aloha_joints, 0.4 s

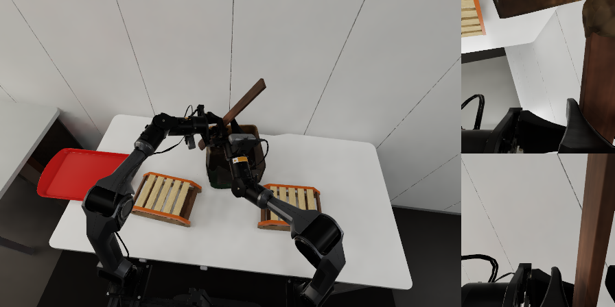R joints 49 105 -72 35 -51 -7, 439 15 416, 91 31 28, 40 -82 -41, 42. L joints -15 106 -98 -64 50 -87, 457 30 374, 41 -82 -41, 91 32 27, 27. Camera -87 -25 1022, 56 2 -83, 9 -100 3
[-0.265, 1.850, -1.707, -1.117, 0.866, -1.522, 0.27, 0.855, 1.830, -1.263, 0.604, -0.896, -0.116, 0.42]

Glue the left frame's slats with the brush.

[-0.265, 1.850, -1.707, -1.117, 0.867, -1.521, 0.00, 0.835, 1.860, -1.328, 0.599, -0.844, -0.135, 0.42]
